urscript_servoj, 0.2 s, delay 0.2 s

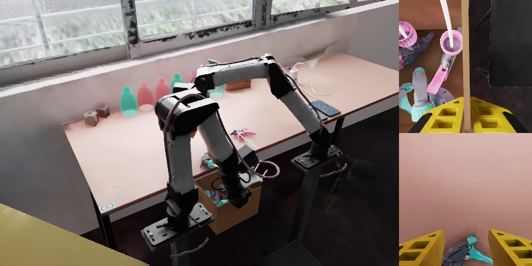R joints 56 132 120 -73 9 54, 286 64 83, 18 -2 -98, 2 -100 2, 43. L joints -88 87 22 -6 1 2, 5 71 -48, -1 -32 -95, -100 0 1, 3. Camera -559 590 739, 71 -45 -55, -54 -84 0
servoj([0.9721, 2.3069, 2.1029, -1.2763, 0.1617, 0.9394]) # right
rq_move(138) # right
servoj([-1.5370, 1.5258, 0.3800, -0.1002, 0.0248, 0.0308]) # left
rq_move(246) # left

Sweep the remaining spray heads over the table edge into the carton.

servoj([0.9680, 2.3905, 2.0651, -1.2465, 0.0207, 0.9590]) # right
rq_move(140) # right
servoj([-1.5370, 1.5258, 0.3800, -0.1010, 0.0248, 0.0308]) # left
rq_move(255) # left
